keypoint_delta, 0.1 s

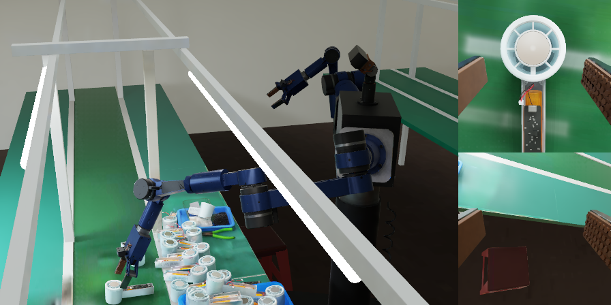R 181 696 2375, -77 63 9, -18 -35 92, 75. L -345 1033 1512, -42 89 -16, -37 -1 93, 74. Base. Camera 1104, 0 37 93, 100 0 0

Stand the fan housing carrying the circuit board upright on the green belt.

R500500500500500500500500500 L513474505497500504500500496 B500500500
